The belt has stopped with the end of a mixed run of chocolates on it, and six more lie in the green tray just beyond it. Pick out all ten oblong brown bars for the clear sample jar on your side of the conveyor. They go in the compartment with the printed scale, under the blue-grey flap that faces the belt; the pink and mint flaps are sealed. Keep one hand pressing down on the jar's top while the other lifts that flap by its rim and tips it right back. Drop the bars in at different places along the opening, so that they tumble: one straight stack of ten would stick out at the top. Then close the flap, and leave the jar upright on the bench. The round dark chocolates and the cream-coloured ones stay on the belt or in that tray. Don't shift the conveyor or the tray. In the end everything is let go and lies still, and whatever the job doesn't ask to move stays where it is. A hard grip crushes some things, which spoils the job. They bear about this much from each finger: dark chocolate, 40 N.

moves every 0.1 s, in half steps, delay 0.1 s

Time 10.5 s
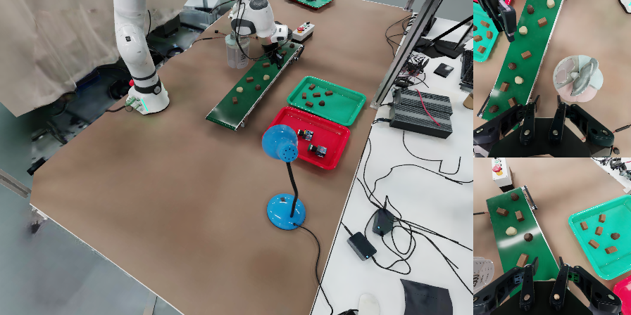C553 R542685534532592524557501418050e429558508 L515670593496597477402501521042e511546709

R523512474494540512500 L513510471508538497500
R538518457492554516500 L518518450510550497500
R550524446495576521500 L526526437512576489500
R566530427493584525500 L533536412516586488500
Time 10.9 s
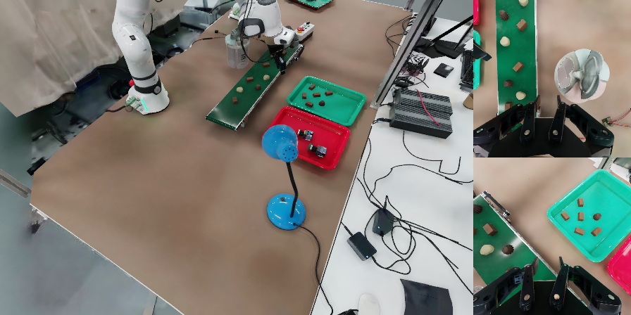C553 R550688525528596507518502402050e434563515 L518674584492599488419501559042e519551695

R569532432498584524500 L543540402515586487500
R575532423504582522500 L541542396509572486500
R581536414506582522500 L541542386506556488500
R590538410506554515500 L535538405503528493500
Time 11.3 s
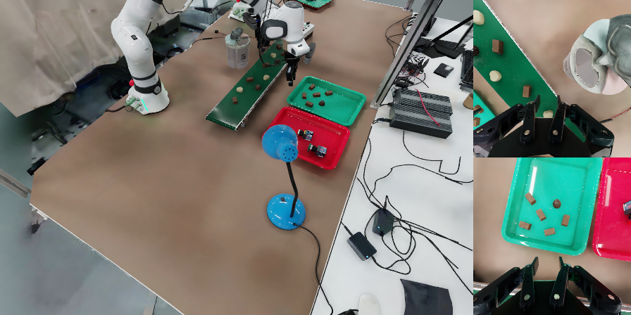C553 R563696510512599495456501410050e447579520 L526683564498600499465500594042e529564674

R594538415504526509500 L529528432502506499500
R571528441504510502500 L513504471
R550520456 L506496491
R522504486
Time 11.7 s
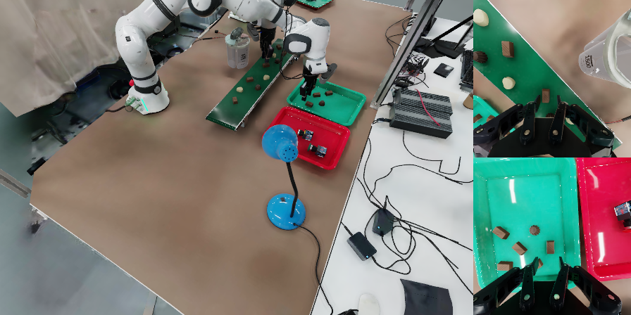C553 R579703493505600496439500420050e462599511 L530688552499600500472500596042e532575664

R506500501
R498496504
R498496501
hold
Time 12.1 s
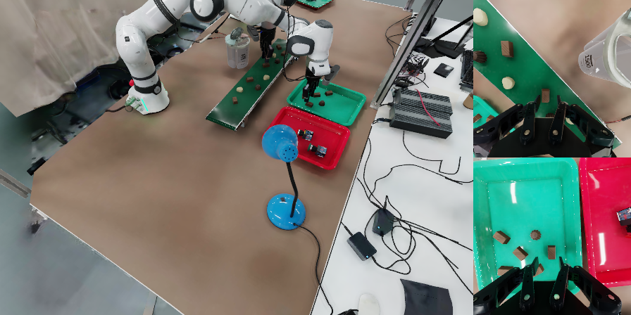C553 R581704492505600496440500420050e463602509 L530688553500600500472499596042e532575663

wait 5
R500500500500500500492 L504510492
R500500500500500500492 L509520486500504500500
R500500500500500500494 L509532486
L506536491
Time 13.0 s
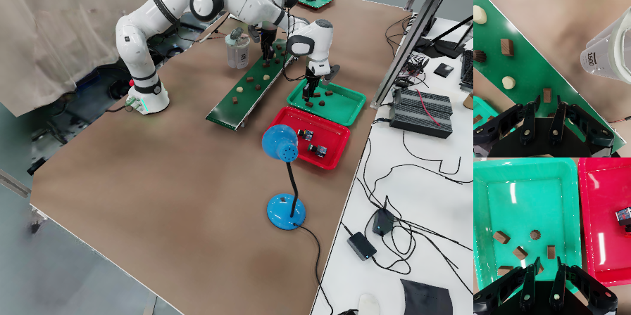C553 R581704492505600496440500420042e463602509 L532691551500600500474500596042e533577662

L502524496
L499512496
hold
hold
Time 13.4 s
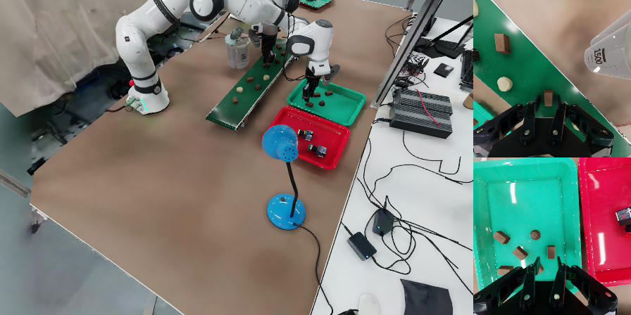C553 R581704492505600496440500420042e463602509 L532695550500600500474500597042e534580661

hold
hold
L500500500500500500460
L498500501500500500460
L498500501500500500462
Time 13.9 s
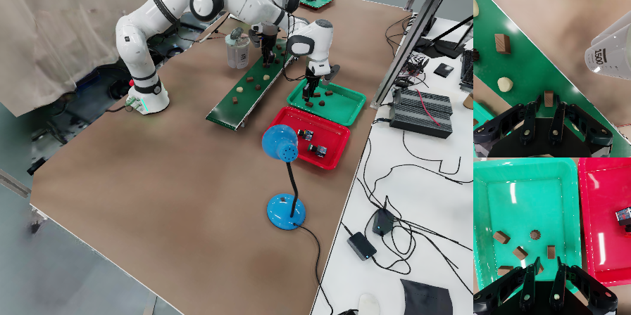C553 R581704492505600496440500420042e463602509 L532695550500600500474500597033e533580660

L498500501500500500472
L493478507500500500480
L487456512500500500480
L456422535503490518480
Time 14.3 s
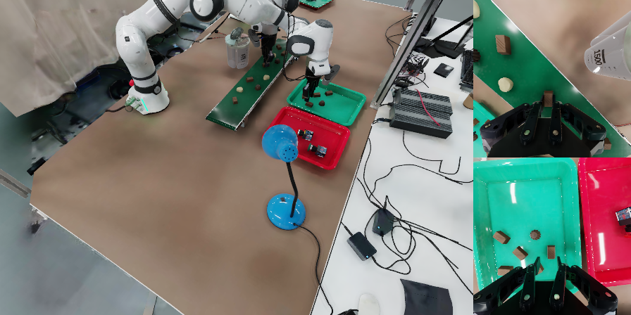C553 R581704492505600496440500420042e463602509 L531693551500600500474500597020e533578662

L430408551507478537490
L413414568505470551490
L404426572501466556490
L396456578498470548490
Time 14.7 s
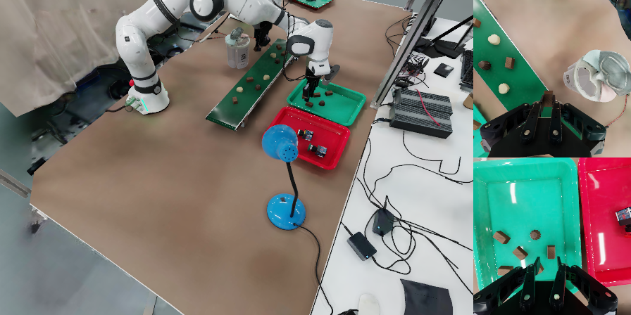C553 R581704492505600496440500420042e463602509 L517675561474596501459487590020e534567672

L402474576497478537490
L426500554497488517490
L453514534496496505490
L485512511
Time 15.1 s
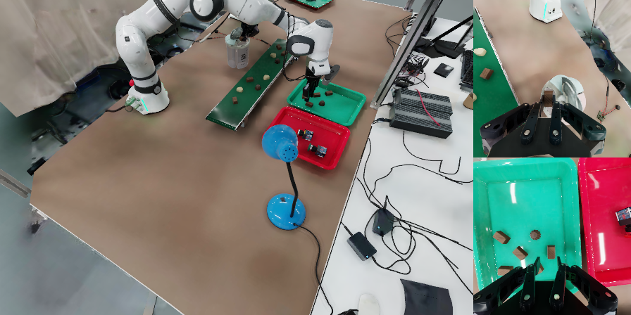C553 R581704492505600496440500420042e463602509 L500671573454589496451479584020e532558684

L497504502
L502496499
hold
hold
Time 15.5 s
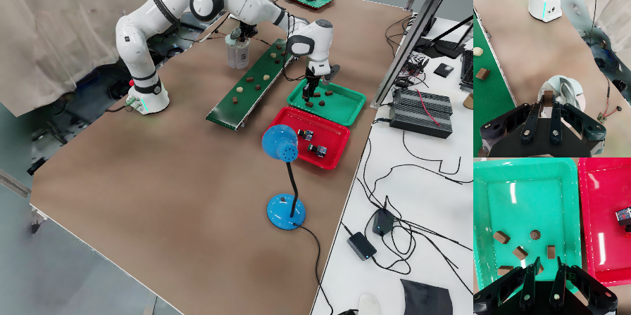C553 R581704492505600496440500420042e463602509 L498672575454589495450479584020e531557684

hold
hold
hold
hold
R504510492500498500500 L499500498500500500522
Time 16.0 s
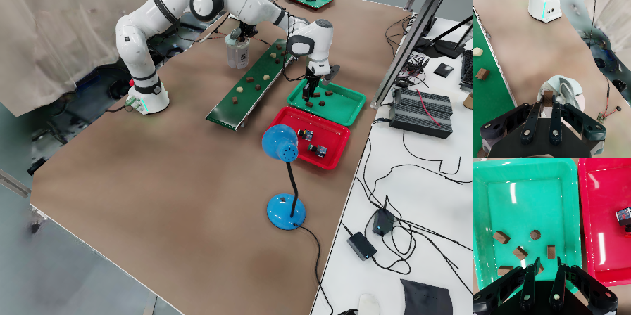C553 R581704492505600496440500420042e463602509 L498672575454589495451479584020e531557684

R507522483 L500500500500500500522
R510534483499498498500 L502500499500500500522
R510538490 L502500499500500500513
R507524500
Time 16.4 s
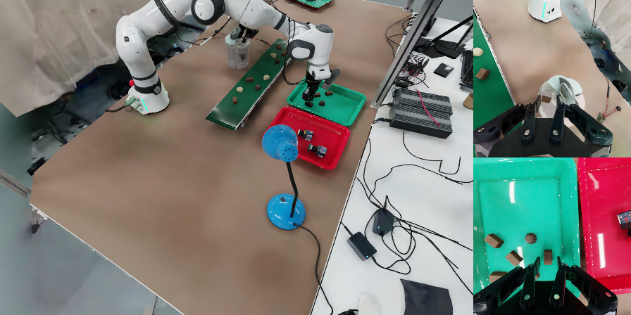C553 R581708489505600495440499420042e464605507 L498672575454589495450479584040e531557684

R504512499
R504502499
R504502502
R502502503
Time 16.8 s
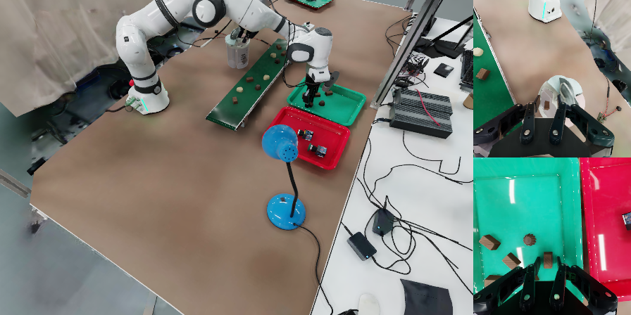C553 R582710489505600495440499420042e465607507 L498672575454589495450479584042e531557684

hold
hold
hold
hold
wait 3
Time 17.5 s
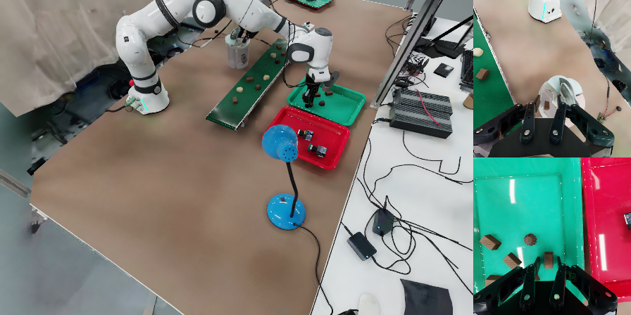C553 R582710489506600496440500420042e465607507 L498672575454589495451479584042e531557684

R500502500501498502460 L519490489
R502502499501498502460 L537480476
R502500499500500500461 L579488455500496500500
R500498500500500500472 L605506444498492501500
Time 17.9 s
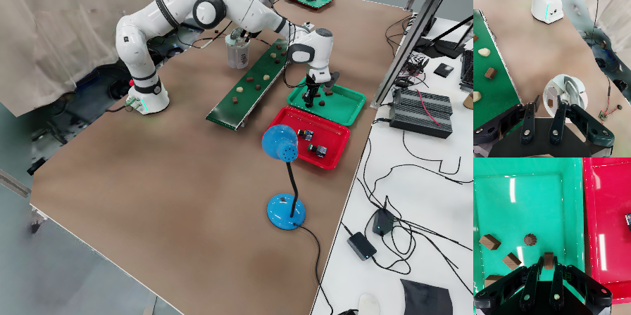C553 R582711489505600496441500419025e465608507 L504670571455589494450480584042e533559683

R491480509500500500479 L620534437494486502500
R485460513498500501480 L616542438490482500500
R461434538499494498480 L611546439488476497500
R440426561499488498490 L611544439488474497500
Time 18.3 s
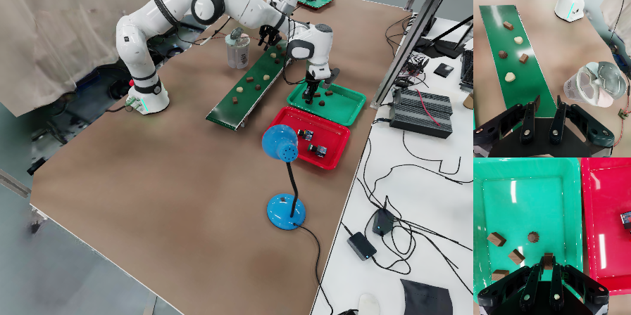C553 R581705492506600496442500419021e462602509 L528676559456588485440484578042e543567677

R418438582500470493490 L616546438486472498500
R414452585499456488490 L617546437486472498500
R412464586501444484490 L615546436486474498500
R410464587503438483490 L613544435488474497500
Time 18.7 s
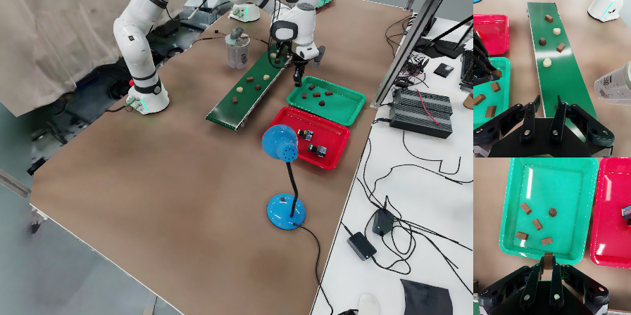C553 R566693509512599499464503407021e449579516 L553686546463587468425492566042e551577671

R413460588507434483490 L616544435489476495500
R412462586507430483490 L617544437489480495500
R416462588511426485490 L613542438493486497500
R417462590515426487490 L611544439497492500500
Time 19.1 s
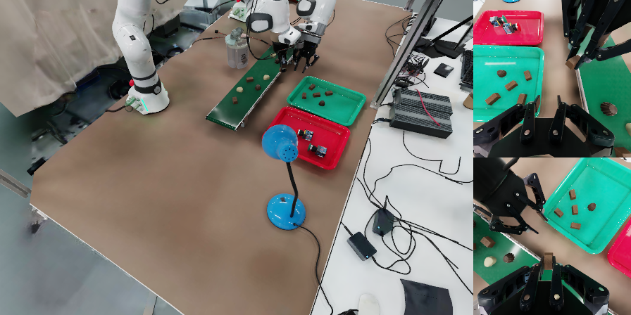C553 R548685529521597512515508402021e433562513 L577696534471585456416499554042e558593665

R417462590519428489490 L585532450
R415462591517430490490 L562520460
R415462594517436493490 L527504480
R417460593516442495490 L509496491
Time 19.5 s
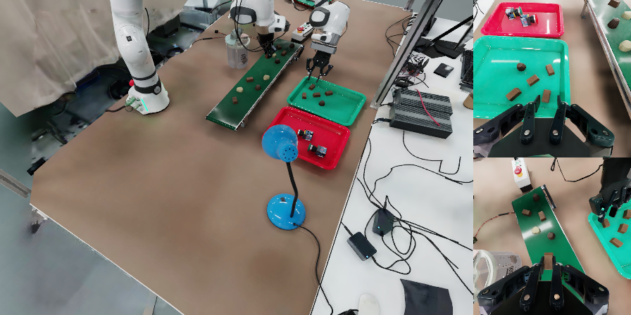C553 R533678546518593531559515421021e423554507 L592703526472585455415499552042e560612659

R415462591516450498490 L498494501
R415466591513456501490 L500496500
R419484586507476500490
R426498581
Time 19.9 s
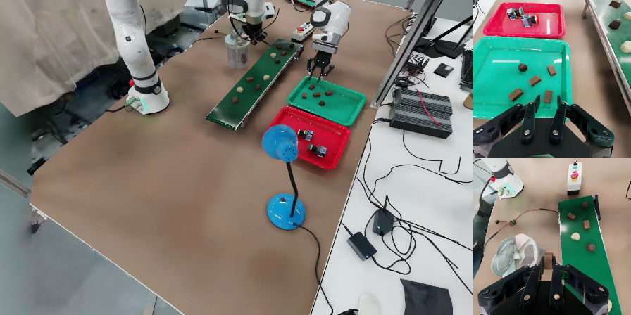C553 R513670568504589546585521452021e414550506 L593703525472585455414499552042e560614658

R447516556
R469518535
R493512507
R501504502
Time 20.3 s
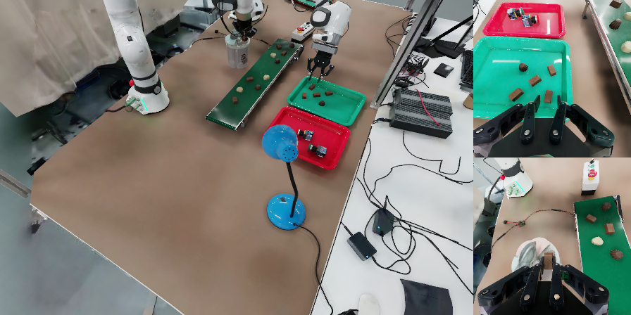C553 R503671579504589546586521453021e411549507 L593703525472585455414499552042e560614658

hold
hold
hold
hold
R500500500500500500522 L498510494495500494500
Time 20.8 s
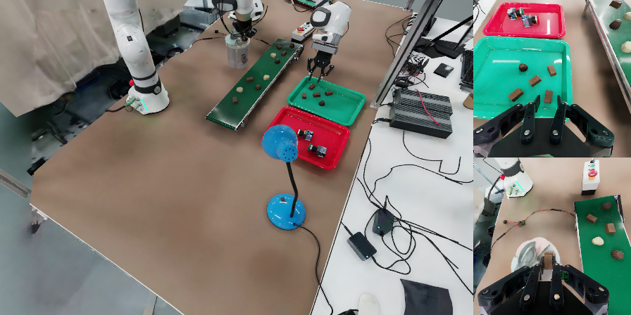C553 R503672579504589546586521453021e411549508 L593703525472585455414499552042e560614658

R500500500500500500522 L496522488492500489500
R500500500500500500522 L491532487495500489500
R500500500500500500514 L492530489498500494500
L500518490
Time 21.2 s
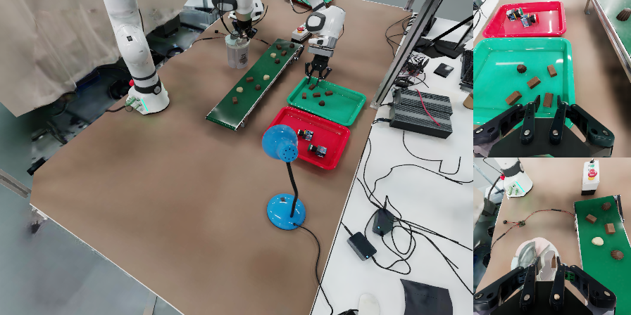C553 R503672579504589546586521453041e411549508 L592707523477585452415506552042e559615657

L503512493
L500504497
hold
hold
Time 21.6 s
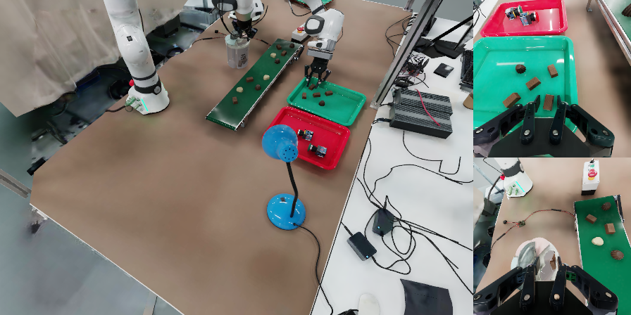C553 R503672579504589546586521453043e411549508 L592709521477584451415507552042e558618656

hold
hold
hold
hold
R501490482 L501500502500500500460
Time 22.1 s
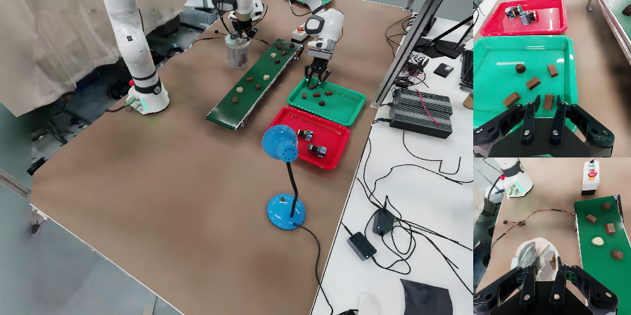C553 R503672579504589546586521453043e411549507 L592709521478585452415507552042e558618656

R506480464 L501500502500502500460
R498480420496494501500 L500500500500502500461
R490490391493490500500 L500498500500500500472
R481510373486480501500 L493480507500500500480
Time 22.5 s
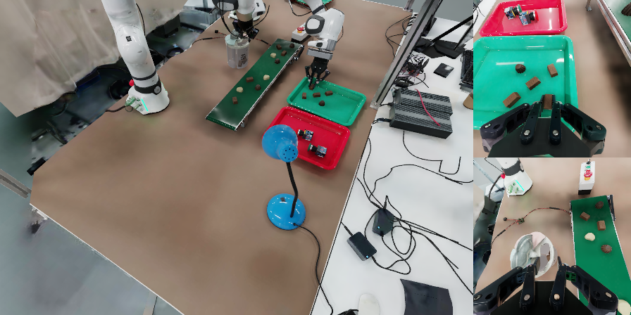C553 R504669572504589546587520454043e408548505 L592709522477585452415507552020e558618656

R480520374481472501500 L487462517500500500480
R478528375476466500500 L457434536501500502480
R480528374475462496500 L432426552502502503490
R477526373474462494500 L400436563507504503490
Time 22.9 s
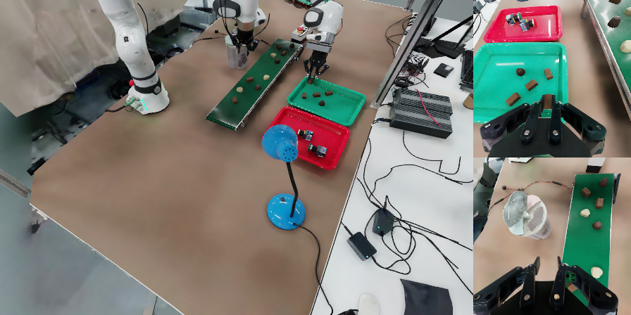C553 R500673545496594534594515469043e405547500 L589702524477585452415506552020e559608659

R475526374474462494500 L391448564509504506490
R479526372474462492500 L387456562512506506490
R479528372476464490500 L390458563512508506490
R480528374479470488500 L391456564515508507490
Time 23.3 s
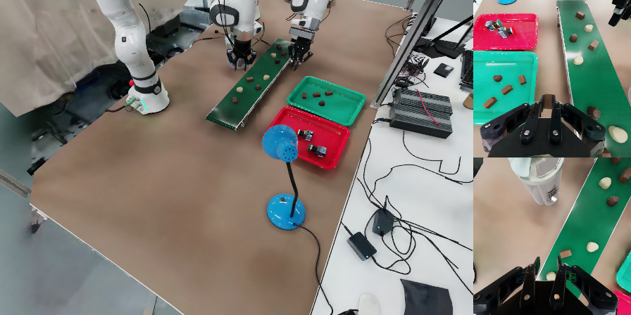C553 R496680515494599512600506499043e402546496 L564689538472587460417499556020e552582668

R478530375482474489500 L390456563515508507490
R481528378489482491500 L389456561515508507490
R481526383494490495500 L389456561515508507490
R488518412 L389456561515508507490
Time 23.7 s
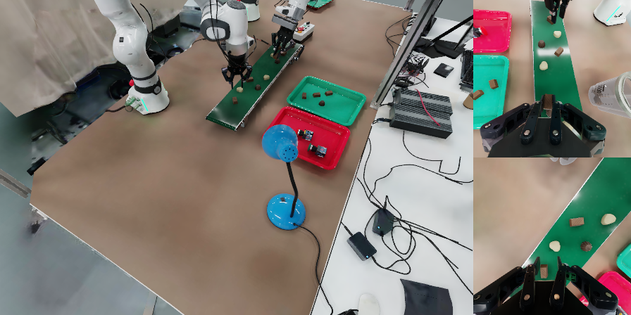C553 R492685493499600501599501514043e399545493 L544681549467590470421490560020e545570674

R492514441 L390456560514508505490
R498508480 L389458561511508505490
R500502493 L387462562510506503490
L396480561507502503490
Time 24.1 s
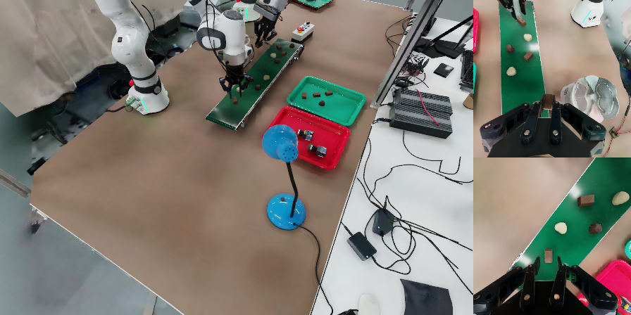C553 R490688479500600500599500516043e400546491 L517671563462591483425481564020e534560682

L401494555
L432512539
L457518526
L486512508
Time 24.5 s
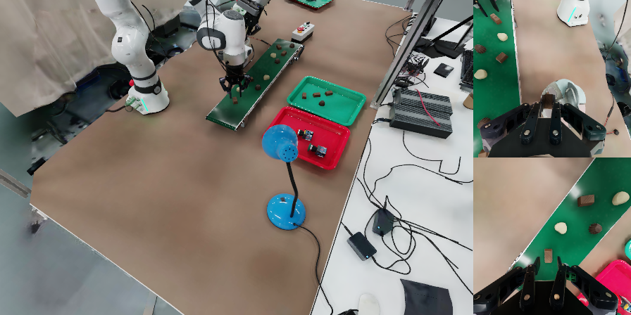C553 R490688479500600500599500516043e400546491 L500671574461591485426479564020e526554688

L496502501
L498496497
hold
hold
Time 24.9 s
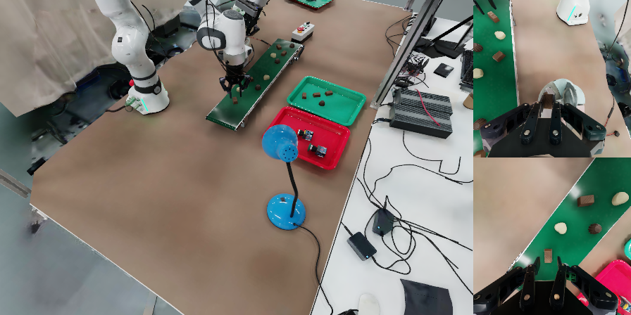C553 R490688479500600500599500516043e400546491 L499672574461591485426479564020e526554689

R497514500 L499498498498502501522
R497526500 L499498498498502501522
R498534497 L500500500500500500522
R500534497 L500500500500500500513
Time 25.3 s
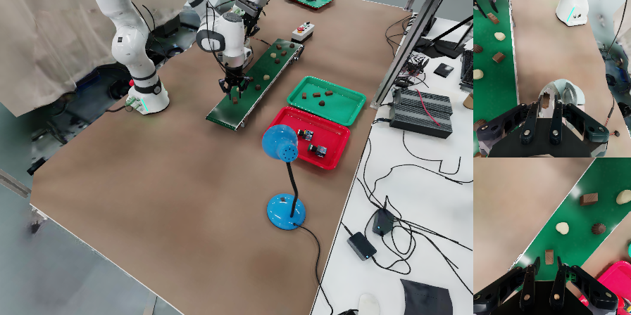C553 R489691479500600500599500516043e402546491 L499672574461591484426479564034e526554689

R502522499
R501514502
R501506502
hold
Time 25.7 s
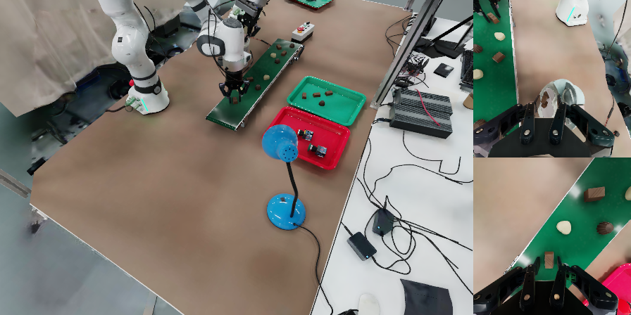C553 R489694479500600500599500516043e406547491 L499672574461591484426479564042e526554689

hold
hold
R503502500501500502460 L519492496
R503500500501500502460 L538482495
R503500500501500502460 L582490497504498492500
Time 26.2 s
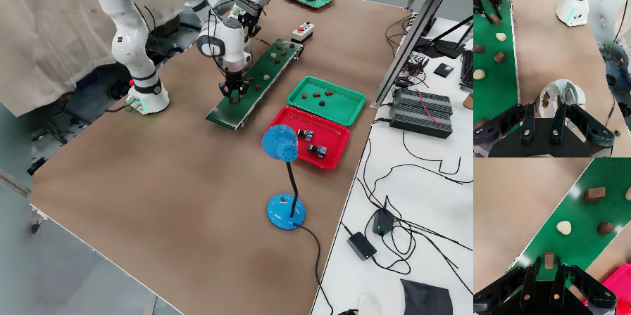C553 R489695479500600500599500516035e406547491 L501671574461591484426479564042e526554689

R500498500500500500471 L608506503507498483500
R500478510500500500479 L624532507512494472500
R502458520500500500480 L621544506515492467500
R505436561502504503480 L619550507519492464500
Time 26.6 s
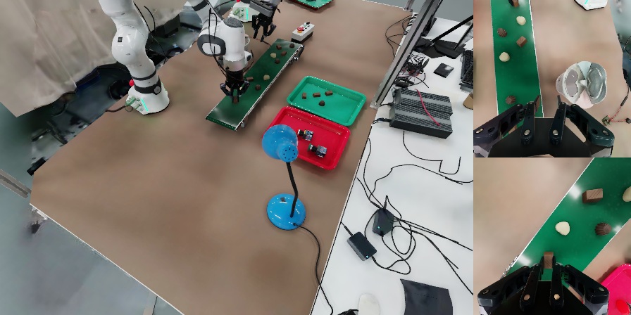C553 R490693480500600500599500516021e405547491 L524673575475596488422487561042e530555688

R511432593505510506490 L619548507519490464500
R517446626511520509490 L620548509514492472500
R518460630517528510490 L615548508510494480500
R518472630523532511490 L585536505506496491500
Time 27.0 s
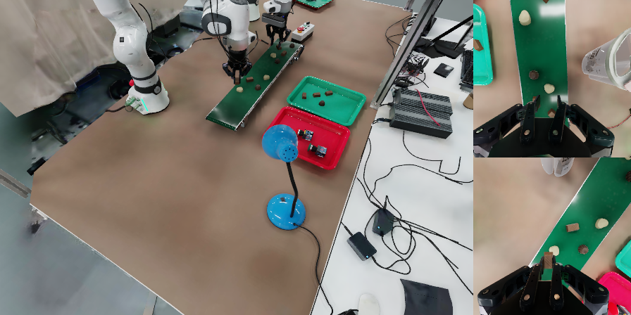C553 R492680501497600506600503505021e398545494 L548684577497600499417498555042e534559682

R520474634525536511490 L558522502
R522474635527538510490 L520506500
R520474634526540508490 L508502501
R519474635526538506490
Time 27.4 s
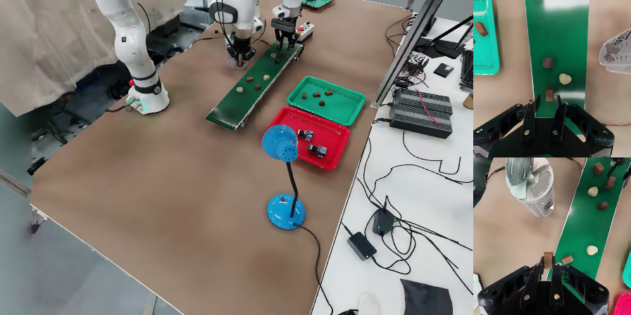C553 R496675528494597525597512479021e401546497 L559688578500600501416499554042e537562679

R522472635527538503490
R523476634523534501490
R522478635519530499490
R516494631512518499490
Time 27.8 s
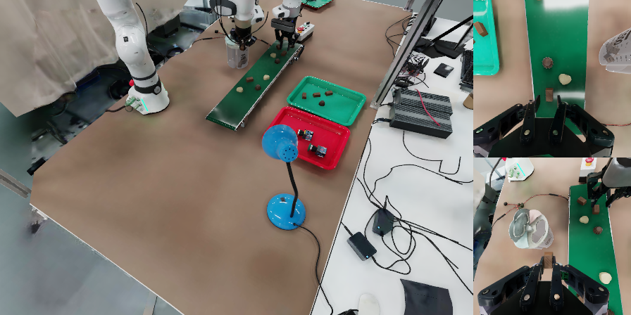C553 R500670553500591541590519460021e403546500 L559688578500600501416499554042e537562679

R513508619507510500490
R510520582
R508520551
R502510516
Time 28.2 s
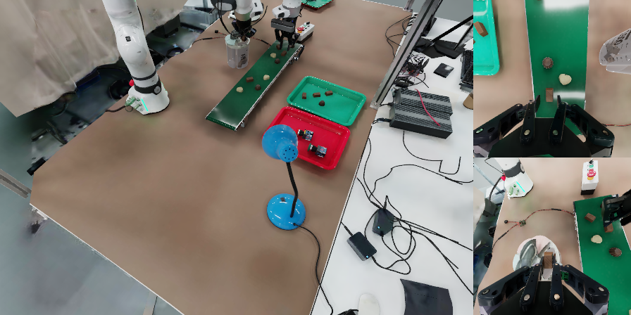C553 R502671578504588546585521453021e409549506 L559688577500600500416500554042e537562679

R502502506
hold
hold
hold
R502498499500500500522 L498512501
